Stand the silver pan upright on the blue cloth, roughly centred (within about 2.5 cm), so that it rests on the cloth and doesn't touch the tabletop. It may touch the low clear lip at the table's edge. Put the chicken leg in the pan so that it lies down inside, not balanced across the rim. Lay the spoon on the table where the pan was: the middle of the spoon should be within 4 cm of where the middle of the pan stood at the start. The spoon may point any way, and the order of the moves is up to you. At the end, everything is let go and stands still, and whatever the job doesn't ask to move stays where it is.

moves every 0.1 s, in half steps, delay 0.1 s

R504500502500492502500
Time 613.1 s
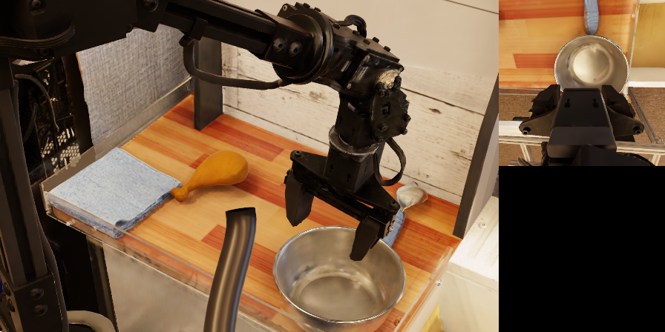C539 R518615371490599505419489557056

R516500505502486500500
R521504506500478502500
R527504512500472504500
R529506512500468504494
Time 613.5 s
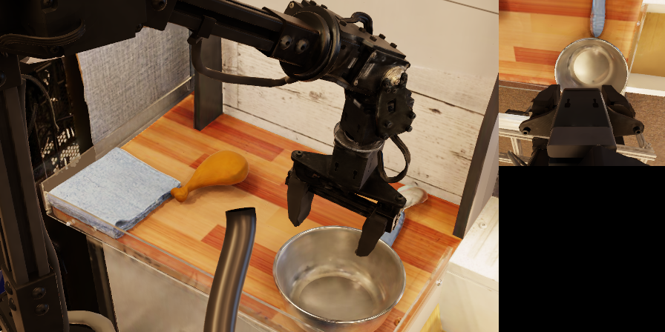C539 R521615373487599503409487540055

R531508510502468504494
R531506510502468504493
R533506507500470504500
R533508507500468504495
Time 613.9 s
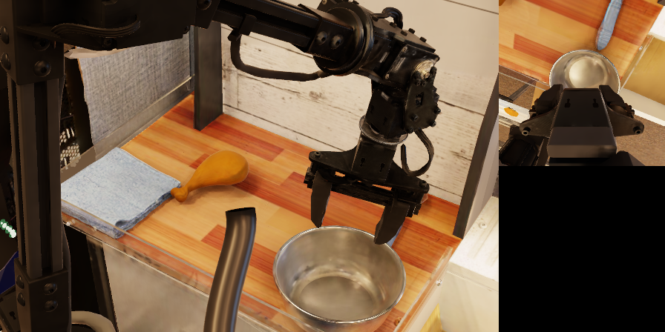C539 R524616375483599501403483518048

R533508507500468504500
R531508508500470504495
R533508505500468504500
R532508503498468504500
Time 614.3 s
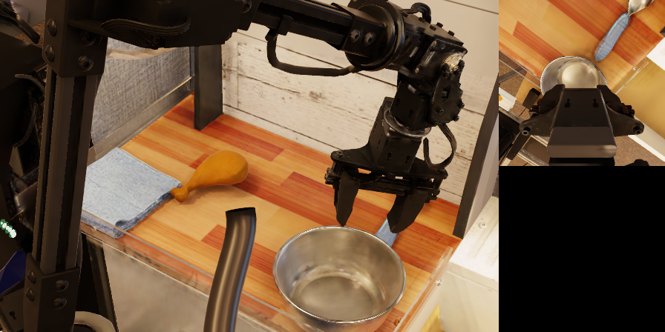C539 R528616378479598497403479492042

R533510505500468502500
R528514504500468502495
R522516500498474504495
R516514499498482502500
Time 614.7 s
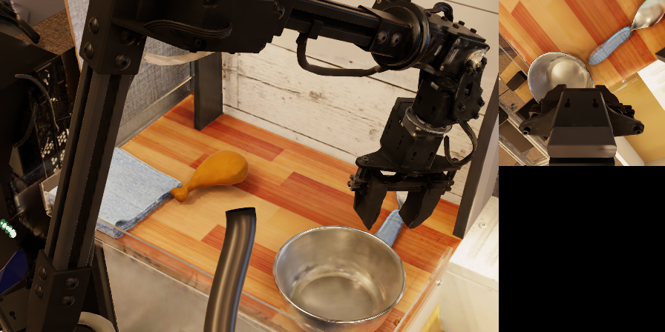C539 R533618379477597492409476468038

R512516499500486500500
R508516497500488500500
R508518497500488500500
R508518497500488500500
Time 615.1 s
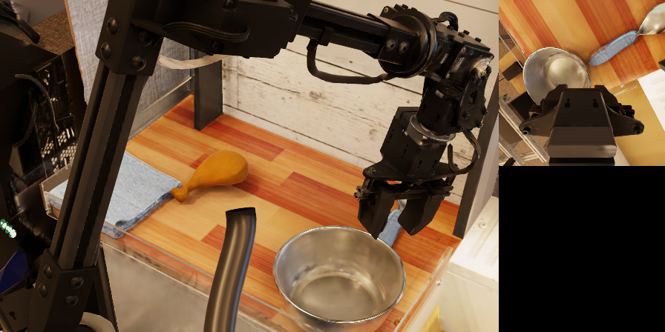C539 R533620378476596490412474460038

R508512499500494498500
R508508499
R508506499
R510504499
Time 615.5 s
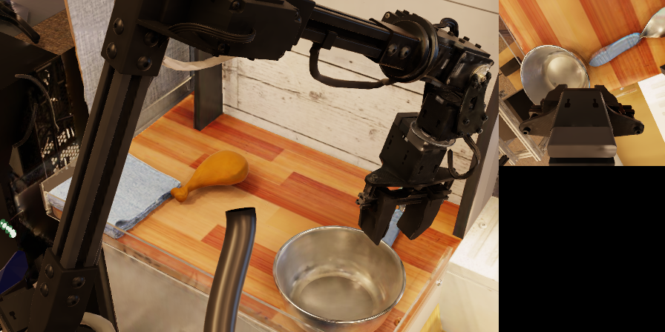C539 R533621378476596490413474458038

R510504499
R510504501
R506504500
hold
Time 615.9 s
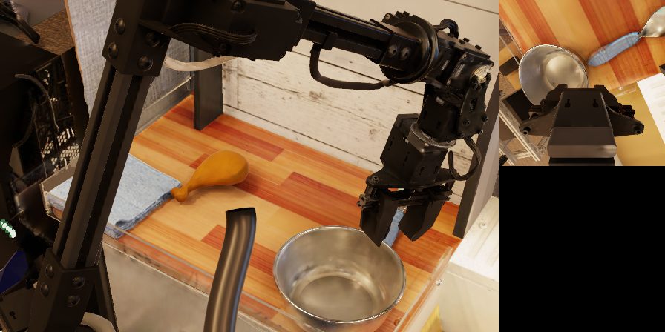C539 R533622378476597490413474457038

hold
hold
R500516494
R497532486
R497538484
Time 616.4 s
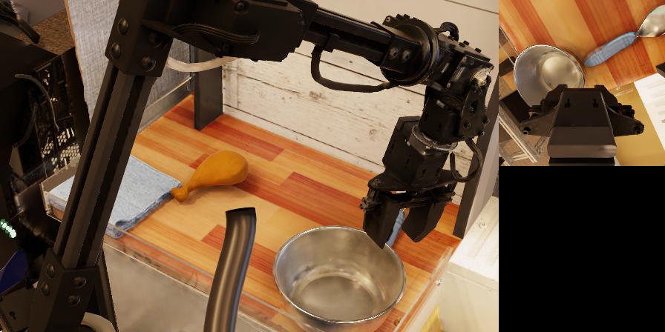C539 R534625378478597491413477457038

R493542483
R493536487
R493530489
R495516492498500502462
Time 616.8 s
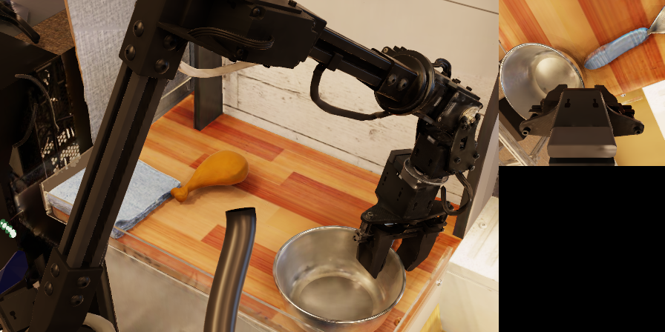C539 R533631377478597490413476457038

R498506494498500502462
R500500496500500500477
R500500496500500500495
R499502492
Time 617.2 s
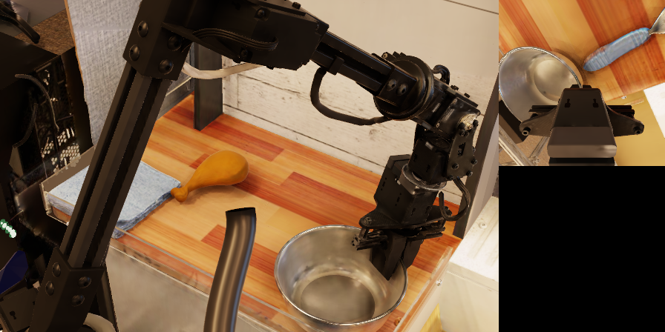C539 R533632377478597491413476458005

R499502492
R500478494
R500450494
R500432496
R502418498
R506446504
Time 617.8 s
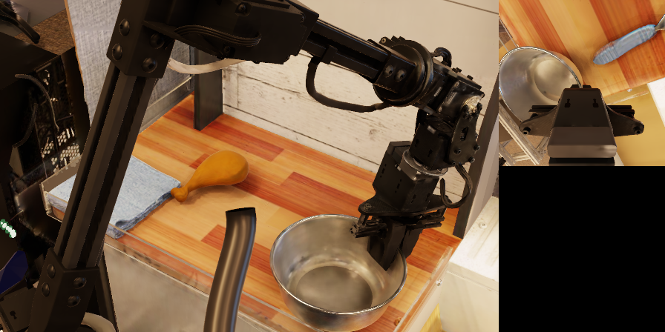C539 R531624374474596487414471458005

R507472510
R505486508
R505488508
R505486508
R505486508
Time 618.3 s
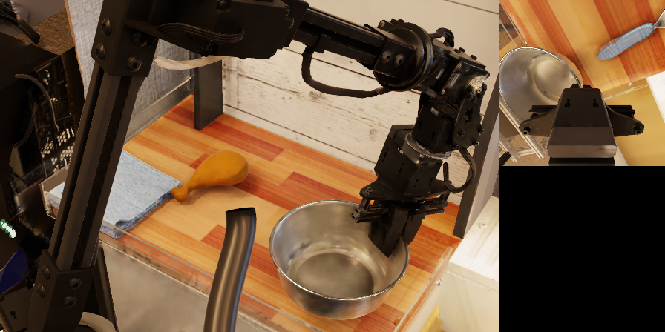C539 R532621375476596488414473457005

R502490504
R500494504
R500496502
hold
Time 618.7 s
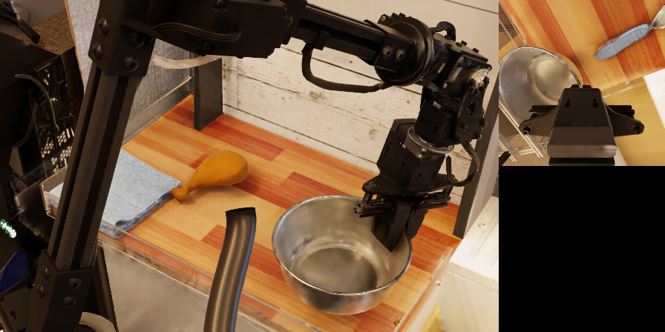C539 R532620375477597489414474457005

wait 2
R485500507500508500496
R471502514500516500496
R452504522500526500496
R434506531500532502496
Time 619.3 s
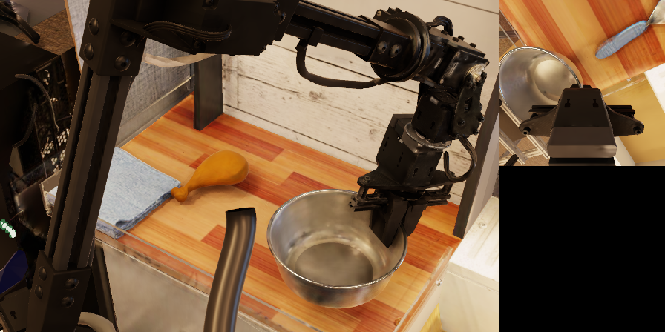C539 R529620376476597491409474469005

R429506536500532500496
R427506536502532500496
R454504522502516500496
R454504522500518500496
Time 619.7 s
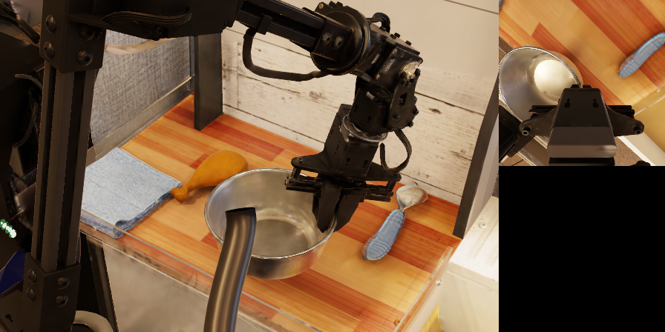C539 R516620382474597496404474488005

R442506529500532500496
R452504522502518502496
R452504524502518500496
R440506529500532500496
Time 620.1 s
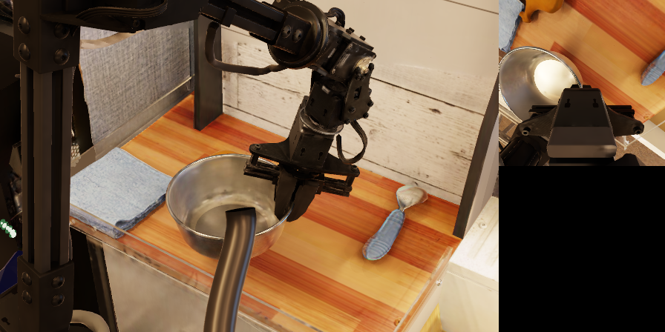C539 R507621386475597502404475512005

R451504520500516500496
R452504522502516500496
R440506529502532500496
R451504520500518502496
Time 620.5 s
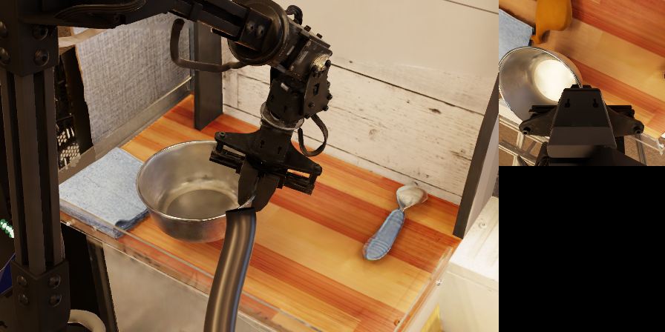C539 R497622391476597506407475527005

R451504520500516500496
R440506527500532500496
R451504520502516500496
R449506518502516500496
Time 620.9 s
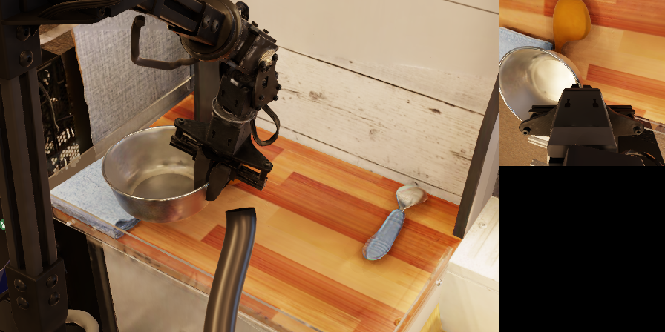C539 R489622394477597508412475540005

R442506525502532500496
R451504518500518502496
R455508516500512500496
R457512517500520500496
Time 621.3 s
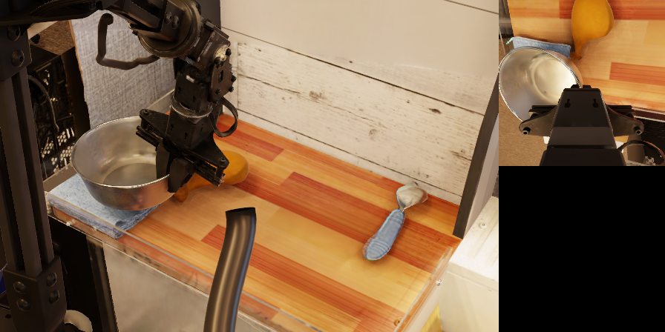C539 R480623399480597514422476558005

R455514516500516500496
R467512511500512500496
R478520504
R488526501
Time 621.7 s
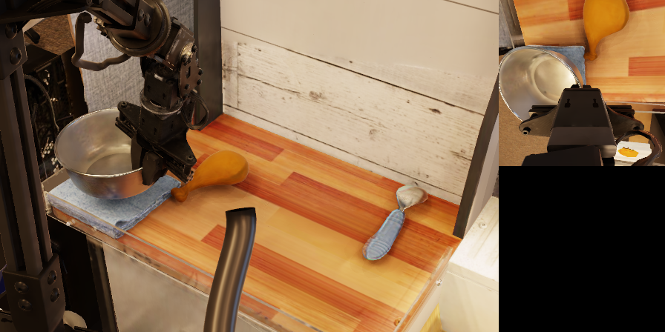C539 R476624401482597517426475563005

R490526499498502502496
R490526497
R492524499498502500496
R490522499
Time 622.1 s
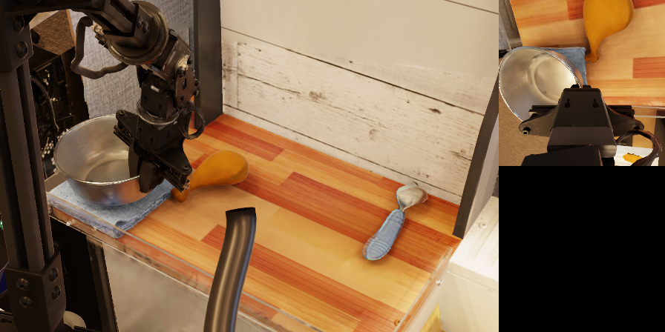C539 R475627401482597517428475564005

R490522499
R492518499498502500496
R494514496
R494510496
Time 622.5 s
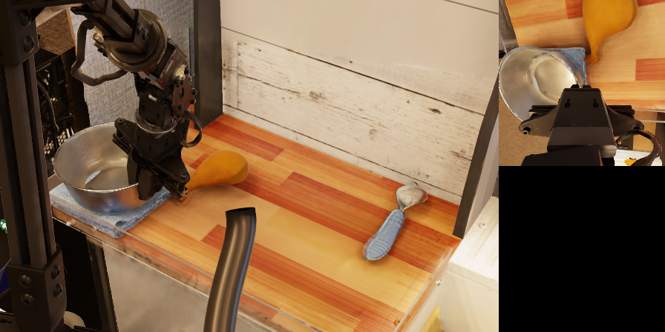C539 R475629402482597517428475564005

R494508496
R494508498
R494508498
R496506496
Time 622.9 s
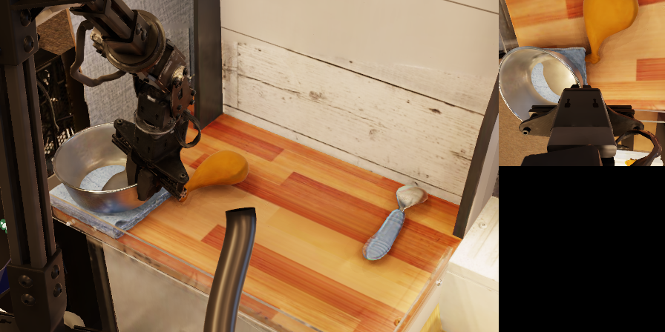C539 R474629402482597517428475565005

R496506496
R498506498
R498504498
R498504496
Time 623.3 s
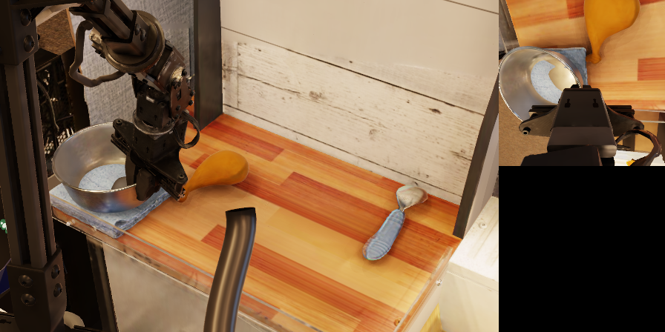C539 R474629402482597517428475565005

hold
R500502498500498500527
R500502498500498500527
R500498500500500500519
R502494506
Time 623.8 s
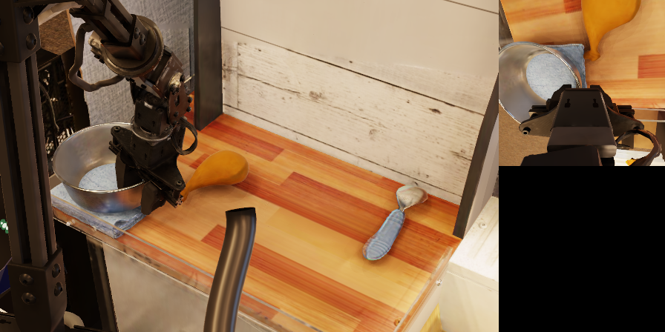C539 R473631401482597515428476565030

R502494504
R502494504
R502496502
R504480498
R508462495
R520436496500502500500
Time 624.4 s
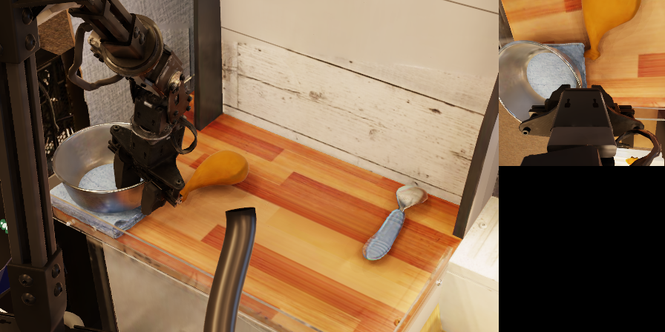C539 R473627399480597513428476565030

R532418499498504498500
R550440524492510497514
R562468543486514497514
R555488540484512497508
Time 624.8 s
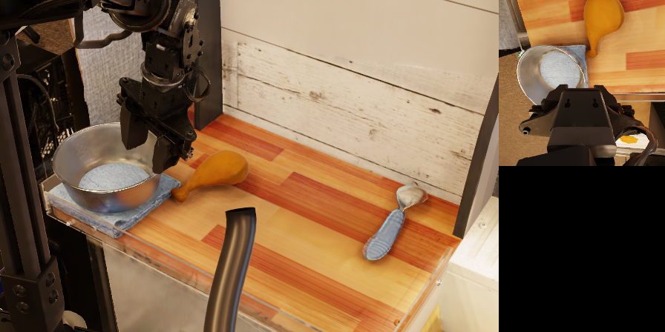C539 R479616404481598510430480568043

R551514532480512498510
R544524529478512498509
R538526525480512500505
R529520516488510499500
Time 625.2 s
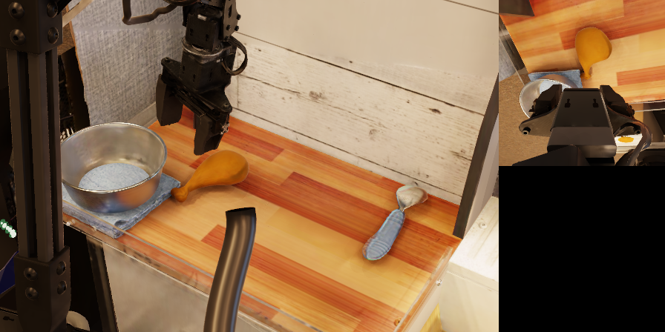C539 R486618411482598498434490575052

R519522507492506499500
R512524499492504499500
R510524495492504499500
R508520497494504498500
